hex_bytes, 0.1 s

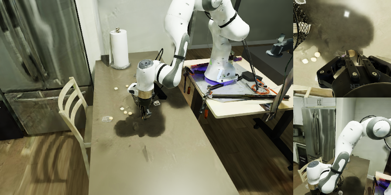R -15 743 749, -4 100 0, 41 2 -91, 22. Camera 823, 0 62 78, 100 0 0

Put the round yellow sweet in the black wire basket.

85173076480A80B85CFF2
